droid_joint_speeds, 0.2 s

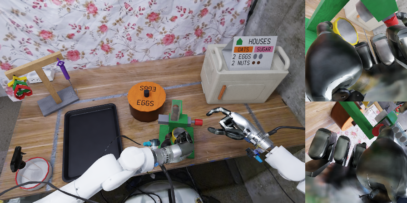R joints -117 -61 22 -127 19 19 -13, 391 -179 246, 25 95 -18, -97 25 0, 48, tips -2 -143 241, -2 -204 242, 9 -149 145, 31 -153 139, 49 -153 126. L joints 36 55 53 -142 139 -34 11, 401 -67 167, 90 -26 -36, -28 -96 0, 59, tips -38 139 229, -40 212 227, -17 158 128, 3 162 122, 21 171 111. Camera 48 100 885, 60 -10 -80, -16 -99 0

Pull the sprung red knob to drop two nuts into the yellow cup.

[0.00, 0.00, 0.00, 0.00, 0.00, 0.00, 0.00, 0.50, 0.000, 0.000, 0.000, 0.000, 0.000, 0.000, 0.000, 0.000, 0.000, 0.000, 0.000, 0.000, 0.000, 0.000, 0.000, -0.11, -0.10, 0.00, 0.14, -0.03, -0.02, 0.06, 0.84, 0.000, 0.000, 0.000, 0.000, 0.000, 0.000, 0.000, 0.000, 0.000, 0.000, 0.000, 0.000, 0.000, 0.000, 0.000]
